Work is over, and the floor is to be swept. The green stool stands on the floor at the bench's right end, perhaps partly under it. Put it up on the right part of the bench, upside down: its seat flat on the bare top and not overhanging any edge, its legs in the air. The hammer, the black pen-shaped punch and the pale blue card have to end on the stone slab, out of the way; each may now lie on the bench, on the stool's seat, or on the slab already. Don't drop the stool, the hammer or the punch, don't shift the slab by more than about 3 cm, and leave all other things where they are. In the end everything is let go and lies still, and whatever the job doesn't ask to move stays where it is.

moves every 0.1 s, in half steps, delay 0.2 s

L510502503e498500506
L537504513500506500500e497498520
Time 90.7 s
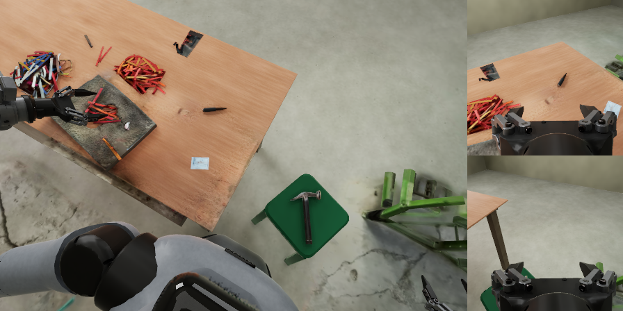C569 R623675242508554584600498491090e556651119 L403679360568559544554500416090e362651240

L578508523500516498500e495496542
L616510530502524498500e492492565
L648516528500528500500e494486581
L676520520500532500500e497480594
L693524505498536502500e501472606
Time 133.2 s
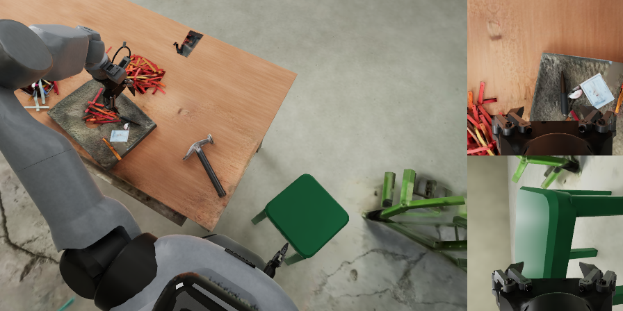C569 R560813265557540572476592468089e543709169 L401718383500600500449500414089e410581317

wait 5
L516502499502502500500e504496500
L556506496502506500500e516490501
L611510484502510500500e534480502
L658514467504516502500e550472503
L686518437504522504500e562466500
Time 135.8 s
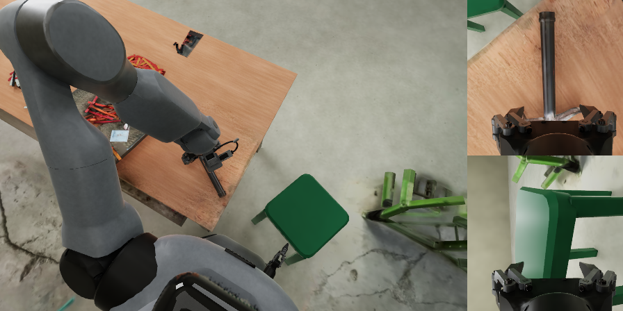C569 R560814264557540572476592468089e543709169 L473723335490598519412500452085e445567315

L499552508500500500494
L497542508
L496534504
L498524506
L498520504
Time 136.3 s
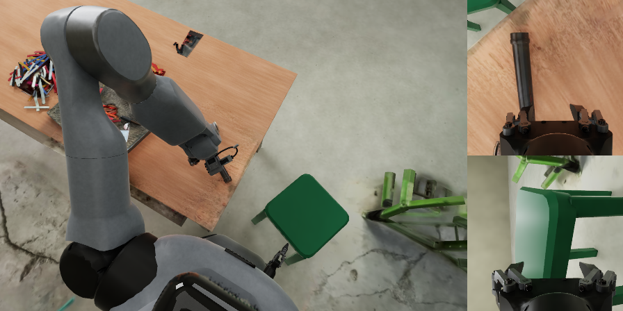C569 R560814264557540572476592468089e543709169 L472735337490598518412500453060e450576322

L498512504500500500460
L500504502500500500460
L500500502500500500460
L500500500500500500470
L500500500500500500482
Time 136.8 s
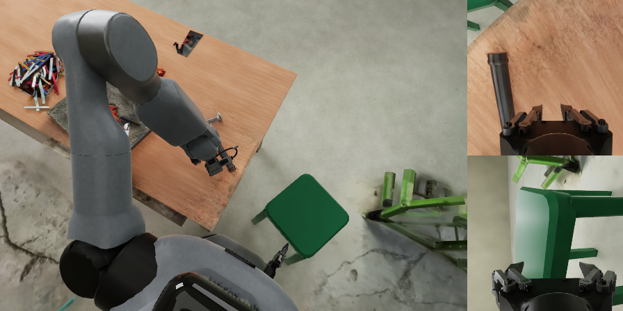C569 R560814264557540572476592468089e543709169 L472738337490598519412500453024e451579324

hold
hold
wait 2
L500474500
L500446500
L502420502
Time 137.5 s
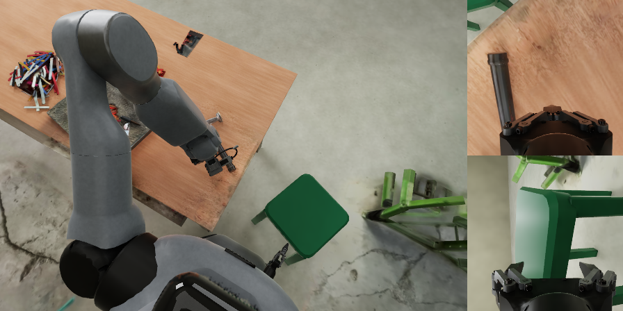C569 R560814264557540572476592468089e543709169 L472738337490598518412500453000e451578323

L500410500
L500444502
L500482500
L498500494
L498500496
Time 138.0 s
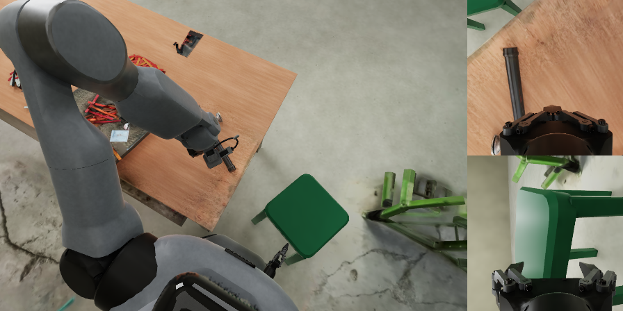C569 R560814264557540572476592468089e543709169 L473722338490598519412500453000e445566314

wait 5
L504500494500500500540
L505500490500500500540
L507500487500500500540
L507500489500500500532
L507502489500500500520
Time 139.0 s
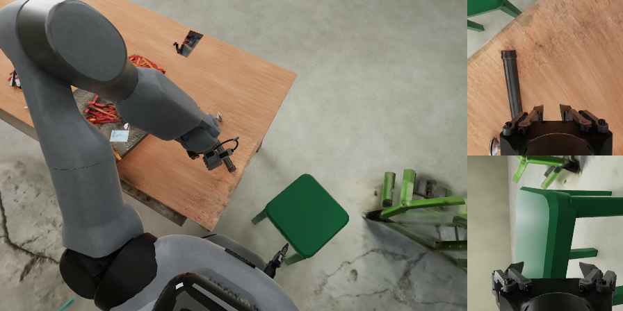C569 R560814264557540572476592468089e543709169 L473722336490598518412500453033e445566314

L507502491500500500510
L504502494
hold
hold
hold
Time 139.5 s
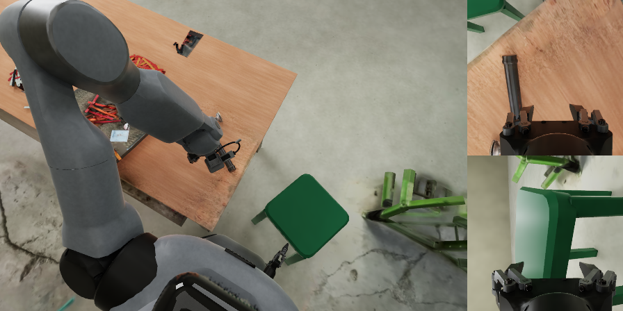C569 R560814264557540572476592468089e543709169 L474722334490598518412500452059e447567315

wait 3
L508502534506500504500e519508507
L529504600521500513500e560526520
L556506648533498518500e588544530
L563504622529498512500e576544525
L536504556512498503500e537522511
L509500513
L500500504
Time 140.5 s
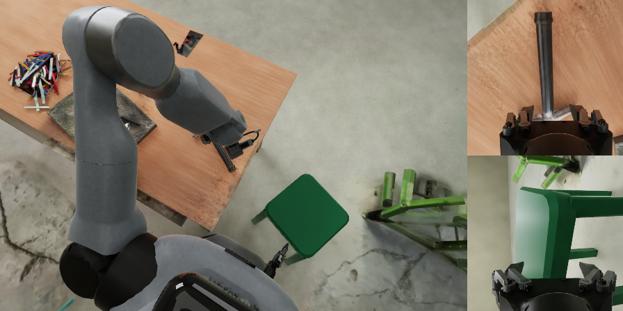C569 R560814264557540572476592468089e543709169 L482723356480591535413500451059e460573319

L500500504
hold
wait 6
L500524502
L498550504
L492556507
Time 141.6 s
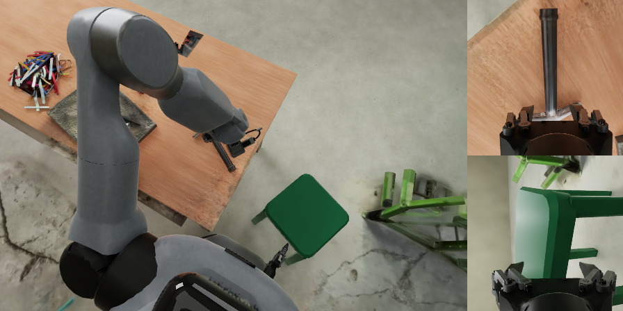C569 R560814264557540572476592468089e543709169 L483724358480591536413500451059e461574319

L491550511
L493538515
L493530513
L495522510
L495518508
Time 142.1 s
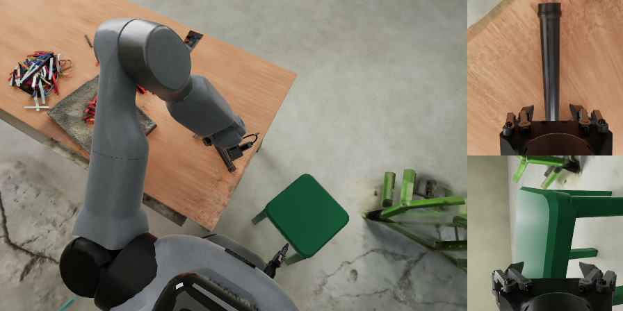C569 R560814264557540572476592468089e543709169 L482736360480591535413500451059e464583325

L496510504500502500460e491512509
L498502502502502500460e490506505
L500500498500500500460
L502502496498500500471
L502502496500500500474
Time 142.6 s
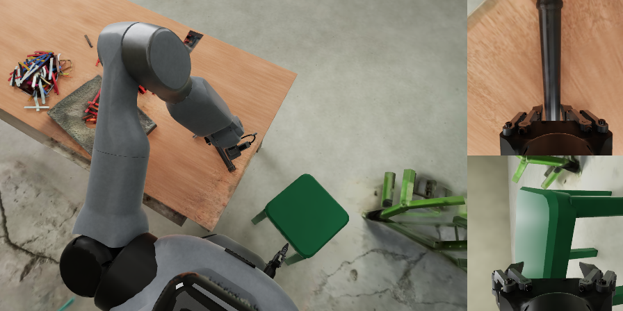C569 R560814264557540572476592468089e543709169 L481739362480591536413500451028e463586327

L502500496500500498474
L502500496500500498474
L502474496
L502446496
L502416504
